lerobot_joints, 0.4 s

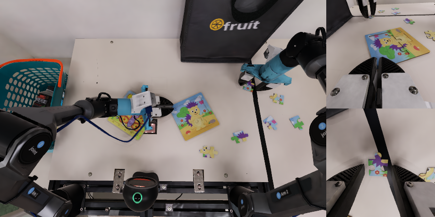R joints -14 119 -90 2 63 5, 408 -372 16, 5 2 -100, -31 -95 -4, 52. L joints -23 121 -51 74 -57 -25, 311 -46 20, 12 -91 -39, -99 -12 -2, 4. Camera 143 -26 585, 28 1 -96, 1 -100 -1
{"right_j1.pos": -14.4, "right_j2.pos": 119.0, "right_j3.pos": -90.1, "right_j4.pos": 2.3, "right_j5.pos": 63.4, "right_j6.pos": 5.1, "right_grip.pos": 55, "left_j1.pos": -23.1, "left_j2.pos": 121.0, "left_j3.pos": -51.0, "left_j4.pos": 74.0, "left_j5.pos": -56.8, "left_j6.pos": -25.2, "left_grip.pos": 4}

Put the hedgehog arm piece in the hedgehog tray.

{"right_j1.pos": -14.5, "right_j2.pos": 119.0, "right_j3.pos": -89.4, "right_j4.pos": 2.6, "right_j5.pos": 62.6, "right_j6.pos": 4.5, "right_grip.pos": 55, "left_j1.pos": -23.1, "left_j2.pos": 122.0, "left_j3.pos": -49.9, "left_j4.pos": 75.2, "left_j5.pos": -52.6, "left_j6.pos": -25.4, "left_grip.pos": 4}
